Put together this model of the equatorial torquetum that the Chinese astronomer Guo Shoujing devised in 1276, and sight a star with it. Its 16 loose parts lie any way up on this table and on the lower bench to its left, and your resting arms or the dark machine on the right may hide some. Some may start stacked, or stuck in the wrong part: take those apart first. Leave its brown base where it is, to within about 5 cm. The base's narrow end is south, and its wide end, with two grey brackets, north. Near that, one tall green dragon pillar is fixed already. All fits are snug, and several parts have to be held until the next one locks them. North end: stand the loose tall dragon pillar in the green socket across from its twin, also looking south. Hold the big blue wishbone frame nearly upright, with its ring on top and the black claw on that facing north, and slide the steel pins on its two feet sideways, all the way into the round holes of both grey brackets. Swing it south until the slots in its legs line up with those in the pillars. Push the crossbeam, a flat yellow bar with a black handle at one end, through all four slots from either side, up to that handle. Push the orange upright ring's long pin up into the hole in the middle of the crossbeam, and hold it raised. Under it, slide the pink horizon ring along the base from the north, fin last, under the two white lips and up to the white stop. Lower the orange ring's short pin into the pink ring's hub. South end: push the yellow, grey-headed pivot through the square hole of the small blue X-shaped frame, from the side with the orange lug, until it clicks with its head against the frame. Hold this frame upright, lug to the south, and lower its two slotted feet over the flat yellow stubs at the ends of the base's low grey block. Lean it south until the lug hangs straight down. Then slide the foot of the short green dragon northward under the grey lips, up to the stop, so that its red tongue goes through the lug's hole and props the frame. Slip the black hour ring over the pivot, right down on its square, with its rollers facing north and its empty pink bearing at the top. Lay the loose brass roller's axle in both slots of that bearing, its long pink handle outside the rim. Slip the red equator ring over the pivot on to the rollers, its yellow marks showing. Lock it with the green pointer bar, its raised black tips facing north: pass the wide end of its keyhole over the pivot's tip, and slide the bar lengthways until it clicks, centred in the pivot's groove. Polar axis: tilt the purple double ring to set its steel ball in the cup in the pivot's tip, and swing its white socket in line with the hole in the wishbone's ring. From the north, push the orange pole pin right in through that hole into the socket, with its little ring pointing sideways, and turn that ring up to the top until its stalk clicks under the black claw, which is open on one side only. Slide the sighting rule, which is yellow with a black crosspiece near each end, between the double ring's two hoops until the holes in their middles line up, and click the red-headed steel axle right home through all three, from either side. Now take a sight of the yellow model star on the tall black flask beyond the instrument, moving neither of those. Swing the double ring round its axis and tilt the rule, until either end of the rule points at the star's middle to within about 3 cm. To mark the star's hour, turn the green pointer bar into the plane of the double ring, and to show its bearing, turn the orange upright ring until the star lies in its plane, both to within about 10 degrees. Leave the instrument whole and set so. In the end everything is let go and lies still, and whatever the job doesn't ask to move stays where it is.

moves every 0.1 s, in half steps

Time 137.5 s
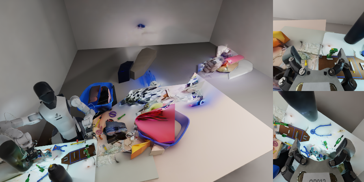C538 R275820392538583459424503435127e181775452 L377848457538527412408502461126e337864579

R503510502493494512460 L510484483501500498460
R509520505485488524460 L521466466502500497460
R510526511475478536460 L539440444504502493460
R506524513468470544460 L552426431505502491460
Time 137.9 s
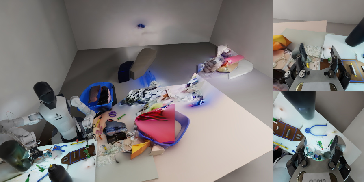C538 R277823392528583451434480428078e186772453 L382842449538529412408506461076e344860570

R504522516468460544460 L578426456516506477468
R504520516469454542463 L597436487527510463483
R501518514472450539478 L605470543533512454500
R501516517474446535490 L593502582535518454500
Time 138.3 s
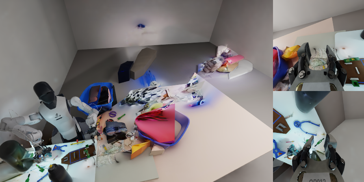C538 R279826396523578442471448419035e190767456 L400832451538535415410536475052e356847568

R498516515474444531500 L582526607537522459500
R501516514476442528500 L578534614536524461500
R499516513479440522500 L573538615534526464500
R499516513481438519500 L572542617534528467500
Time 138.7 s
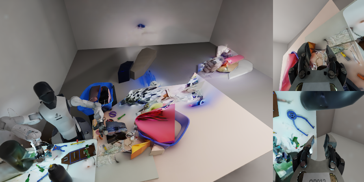C538 R281829399536572441517433428034e184767458 L415838473532545417422563504052e363836589

R497516512485436517500 L572540617534530471500
R498516511486436515500 L571540618535530474500
R497516505487436511500 L571540618532530478500e510396572
R498518508489434510500 L568540619532530482500e509388557
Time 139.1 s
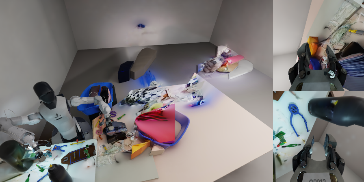C538 R281832402552571452550429450034e176770458 L427842492523556420438571532052e366822603

R497518505490436508500 L569546624533526485500
R498516499490436508500 L566546622527524491500
R497518498490436508500 L560540621521520496500
R497518493489438507500 L557538622519516500500
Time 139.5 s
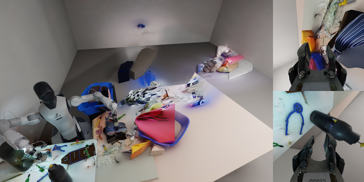C538 R281835404567571479572431493034e173775455 L441851518512570430454567558052e366808607

R498518492483438508500 L547542623524512503500
R498520492480438509500 L535544622526508507500
R499518490478438513500 L523546620527504509500
R498520487474440515500 L516548620531500510500
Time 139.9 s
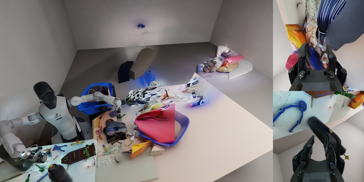C538 R281838404567574500569438537034e181775452 L447861544505583445455551573052e367807606

R501520487472440516500 L504552620533498511500
R500524488471442517500 L499552617533494511500
R499528490471444524500 L494556621537488513500
R498530492472444527500 L490556620537486513500
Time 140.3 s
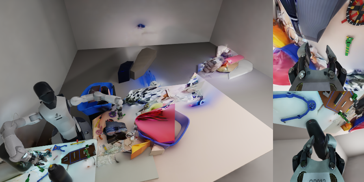C538 R280842403555583509555456571034e192775450 L446870565500593464449530581052e367806606

R500534493474444531500 L485560617534484514500
R497542493476446535500 L481564620532480513500
R498550499478448540500 L478578613529478511500
R493558503481450542500 L478588609525478508500
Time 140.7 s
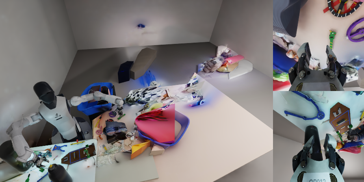C538 R279850402525596510524484596034e211777450 L443884589495599486436508576052e366807607

R492570509486448543500 L476592589521484508500
R488580512487448544500 L476590570515488507500
R489596519488444542500 L481572542507494504500e500518496
R487606525490442539500 L487554529e500512496
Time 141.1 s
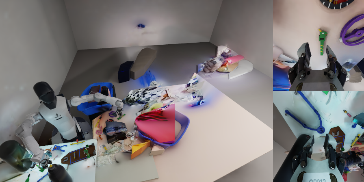C538 R277866404493600503488496599034e227783451 L439900601493599493430500572052e366811607

R487608525490446531500 L494526517
R485604524489450526500 L497510505
R491580515491464518500
R495558509494476510500
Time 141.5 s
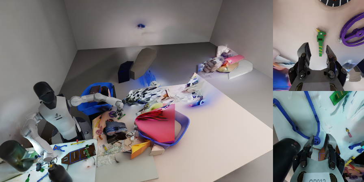C538 R276884406478597490459500591034e235788453 L438902602492600494430499572052e366812606

R497528501495490504500
R498512503
hold
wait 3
R493516496 L496516502
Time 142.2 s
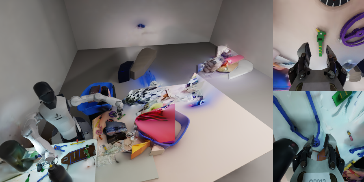C538 R276886407477597488456501590034e236790453 L438902602493600494430499572052e366812606

R491532492500498500500 L492534505501498498500
R489546491 L488546504
R487550490501498498500 L486548503
R488542493e517516506 L491540499
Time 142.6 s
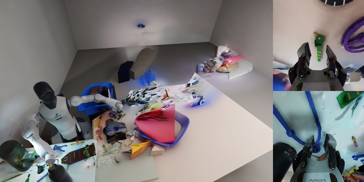C538 R274895405479597489455501589034e237794452 L436911603493600494430499571052e366816606

R489532495e523508512 L496532500
R491516492 L500518500
R493510496 L501510498
R500504500500500500466 L501502498500500500460
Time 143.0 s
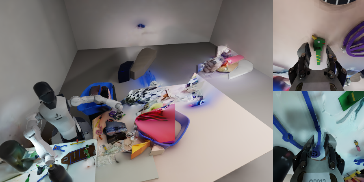C538 R273898404478597488455501589034e239795453 L436914603493600495430499571052e366819604

R502502501500500500466e509498505 L499500497499500502460
R500500500500500500478 L500502496499500502460
R500500500500500500490 L499502495500500500472
R500500500500500500490 L499502495500500500472
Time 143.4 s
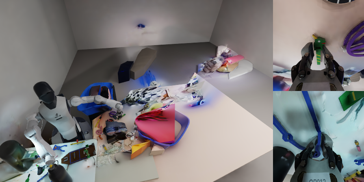C538 R273898404478597488455501589010e240795454 L437914603493600495429499571029e366819603

R500500500500500500490 L497502498499500502472
L497502498
hold
hold
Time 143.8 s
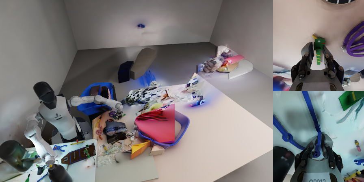C538 R273898404478597488455501589010e240794454 L436914603493600494429499571029e366819604

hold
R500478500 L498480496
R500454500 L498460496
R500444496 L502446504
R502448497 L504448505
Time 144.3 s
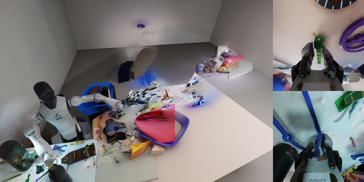C538 R272891404478597488455500589010e239790455 L436907603492600494429499571017e366814607

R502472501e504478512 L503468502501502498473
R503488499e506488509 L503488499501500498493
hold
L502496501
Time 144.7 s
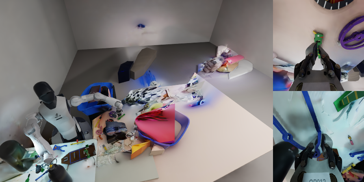C538 R273889404478597488455501589010e240788456 L436905602493600495429499571000e366811608

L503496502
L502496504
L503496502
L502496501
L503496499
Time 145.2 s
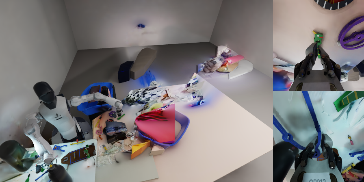C538 R273889404478597488455501589010e240788456 L436905602493600495429499571000e366811608

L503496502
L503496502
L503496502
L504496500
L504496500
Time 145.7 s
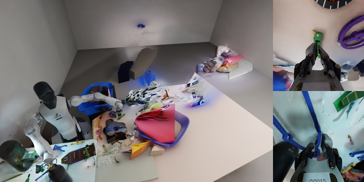C538 R273888404478597488455501589010e240788456 L436905603493600495429498571000e366811608

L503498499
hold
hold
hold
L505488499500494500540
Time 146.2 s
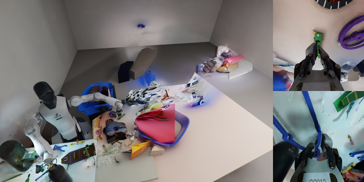C538 R273888404478597488455501589010e240788456 L436905603493600495429498570004e366811608

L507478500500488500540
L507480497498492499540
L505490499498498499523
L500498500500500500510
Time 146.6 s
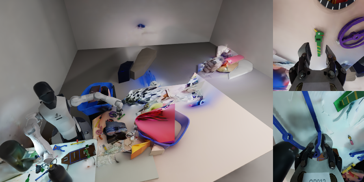C538 R273888404478597488455501589010e240788456 L436902603493600494426499567050e366810609

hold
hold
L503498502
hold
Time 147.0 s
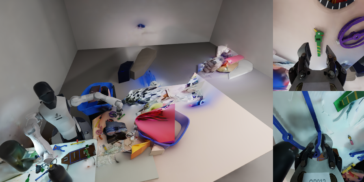C538 R273888404478597488455501589010e240788456 L436902603493600495426498567051e366810609

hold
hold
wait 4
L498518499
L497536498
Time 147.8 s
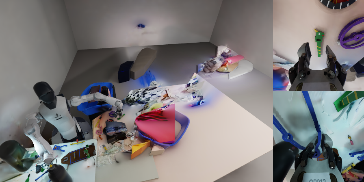C538 R273888404478597488455501589010e240788456 L436904602493600494426499567051e366811608

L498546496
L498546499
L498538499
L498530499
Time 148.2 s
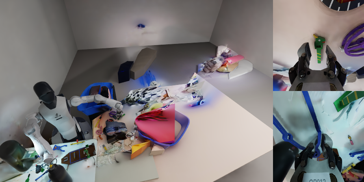C538 R273888404478597488455501589010e240788456 L436912602493600494426499567051e366817605

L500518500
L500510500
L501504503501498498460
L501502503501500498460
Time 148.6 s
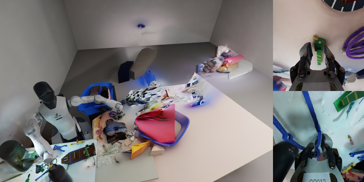C538 R273888404478597488455501589010e240788456 L436914602493600494425499566034e366819604

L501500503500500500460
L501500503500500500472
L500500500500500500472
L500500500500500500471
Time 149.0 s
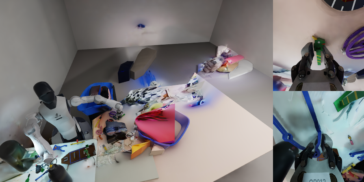C538 R273888404478597488455501589010e240788456 L436914602493600494425499566029e366818605

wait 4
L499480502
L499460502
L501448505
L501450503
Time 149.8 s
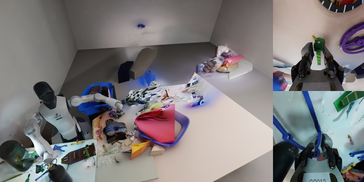C538 R273888404478597488455501589010e240788456 L436907602493600493425499566029e366813608

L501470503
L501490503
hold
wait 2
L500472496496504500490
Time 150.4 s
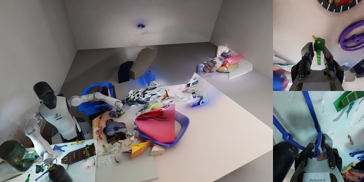C538 R273888404478597488455501589010e240788456 L436904601493600493426499567029e365809609

L501444491488508500490
L494412471472516497490
L484400450458522496490
L470398442451526496490
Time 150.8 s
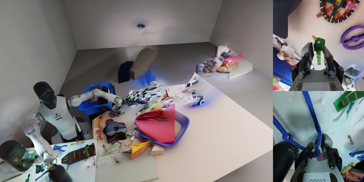C538 R273888404478597488455501589010e240788456 L434886591494595468434520573029e363796613

L461404434445526494490
L457408429440522494490
L456410426440520494490
L453414420436518494490
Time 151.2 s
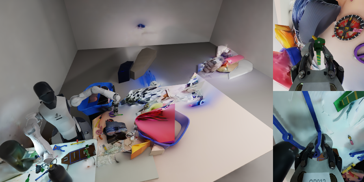C538 R273888404478597488455501589010e240788456 L427867573490571431448555565029e360785616

L452414417433514494490
L446420416433508494490
L443422413432504496490
L432432412432496500490
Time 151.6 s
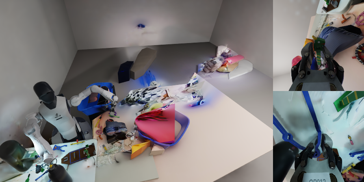C538 R273888404478597488455501589010e240788456 L417851554489530405453583531029e357784618

L427440408432490503490
L416458407434484511490
L410468405437482518490
L404490399446484530490
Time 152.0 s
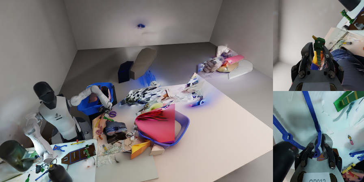C538 R273888404478597488455501589010e240788456 L402842535502484401446583486029e357787619

L407502396453486542490
L408514394463490553490
L410522394473494559490
L415530394484496565490
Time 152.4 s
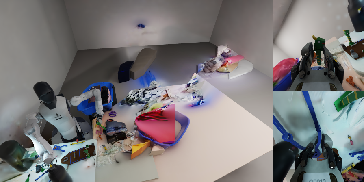C538 R273888404478597488455501589010e240788456 L385847514521467408423552464029e362799615

L416536395492496568490
L415538397501498564490
L414538396507500558490
L414536398508502545490
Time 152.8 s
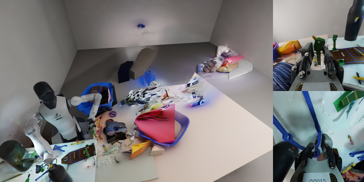C538 R273888404478597488455501589010e240788456 L367857493535482408409517462028e366812606

L411534401505502534490
L420534412504500524490
L425530419502502515490
L448522440502502508490
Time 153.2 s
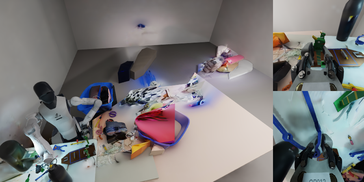C538 R273888404478597488455501589010e240788456 L351864477537491408407504462028e367827594

L463514456
L485506479e489528487
L493502493e493516500
L502502501
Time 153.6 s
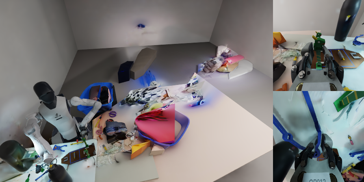C538 R273888404478597488455501589010e240788456 L348865473537491407407503463028e365833590

hold
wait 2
L503508502500498500490
L505512503498496499490
L505512503
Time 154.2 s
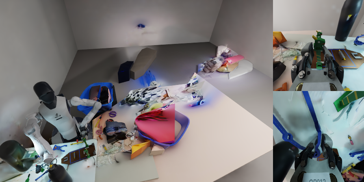C538 R273888404478597488455501589010e240788456 L349866473538491408408503461028e365834590

L503510502
L502508501
L500508500
L498508499e490512508
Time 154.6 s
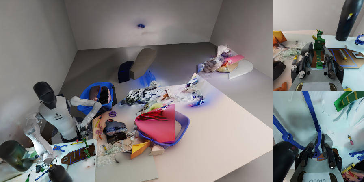C538 R273888404478597488455501589010e240788456 L349868473538490408408504461028e364835590

L500508500e489514510
L502512501
L502510501
L501510503
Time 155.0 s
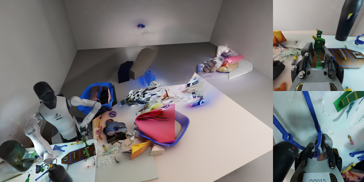C538 R273888404478597488455501589010e240788456 L349869473538490408408503461028e363837591

L502504501
L502504501
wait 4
L502508501
L502512501
L499512502498500499490
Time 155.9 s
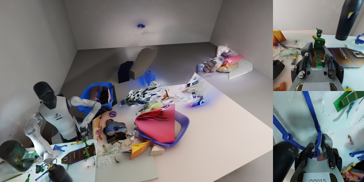C538 R273888404478597488455501589010e240788456 L349870473538490408408503461028e363837591

L499512502
L500510500
L500506500e489514507
L500506500e488516509
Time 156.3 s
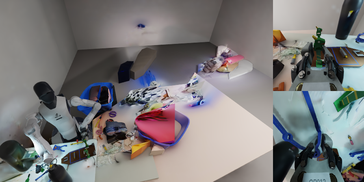C538 R273888404478597488455501589010e240788456 L349872473538490408408504462028e362839591

L502506501
L502506501
L500504500
hold
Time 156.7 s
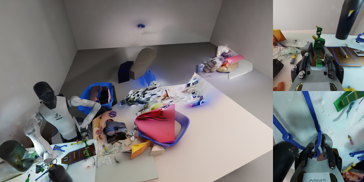C538 R273888404478597488455501589010e240788456 L349873473538489408408503462028e361840592

hold
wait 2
L502502501500498500514
L502502501500498500512
L500502500500500500510
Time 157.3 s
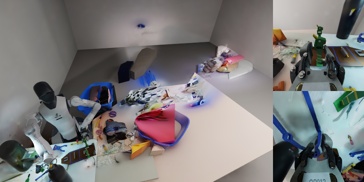C538 R273888404478597488455501589010e240788456 L349874474539490409408504460038e360841592

L497496498
L497496498
L497496498
L497494498
L498496499
L497496501
L490498517
L483500532
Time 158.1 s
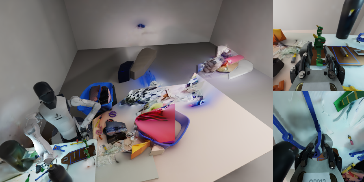C538 R273888404478597488455501589010e240788456 L349874475539489408408503461039e360841593

L483502532
L486502527
L488500523
L489500522e487506525
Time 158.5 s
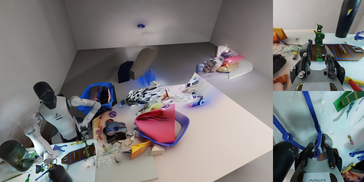C538 R273888404478597488455501589010e240788456 L346875481538489408408504461039e359840596

L492500514e486508522
L497500512
L493498512
L492496514
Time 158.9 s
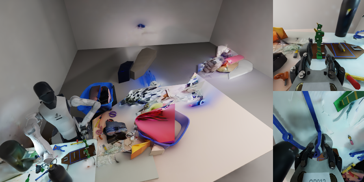C538 R273888404478597488455501589010e240788456 L345875483539490408408503461039e358840600

L493498515
L493498512
L496498507e490506513
L496496502e491506511
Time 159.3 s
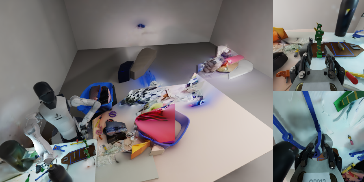C538 R273888404478597488455501589010e240788456 L344876485538490408408504461039e357840601

hold
L498496499
L498496499
L498496499
L498496499
L498496499
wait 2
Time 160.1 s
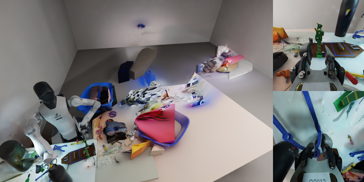C538 R273888404478597488455501589010e240788456 L344875485539489408408503461039e357841602

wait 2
R499472509500504496490 L509492496501512494494
R498444518501508494490 L520484491503526488494
R516406519500522484490 L541472487505540477500
R537388520501532475490 L551466486506550471500
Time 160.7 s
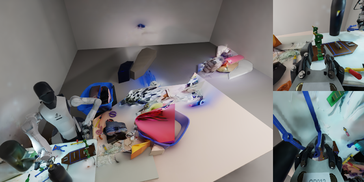C538 R275876408485599492466502594010e236778459 L347872483515489402402512484034e362829604

R557378518498536466490 L559464487505552468500
R567380520496538460490 L560462485505550468500
R571386537495530459490 L560462485504546470500
R571392548491522457490 L558462486502542473500
